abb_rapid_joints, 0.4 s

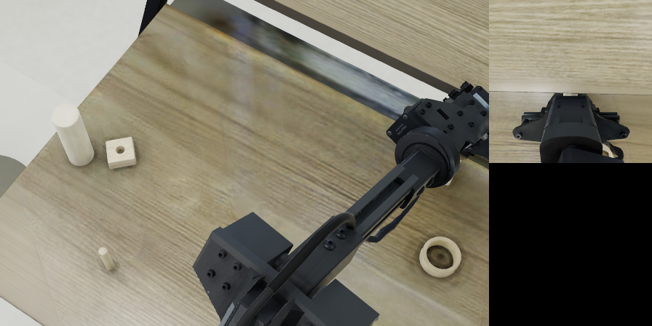R joints -12 38 -15 13 45 -19, 480 -78 66, 40 3 -91, -1 -100 -4, 19. Camera 55 -78 748, 39 22 -89, 49 -87 0
MoveAbsJ [-12.0,37.6,-15.5,12.9,45.2,-18.8], vmax, fine, tool0;
g_MoveTo 18.7;

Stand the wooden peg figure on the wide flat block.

MoveAbsJ [-12.5,38.6,-14.9,13.4,43.9,-19.5], vmax, fine, tool0;
g_MoveTo 0.0;
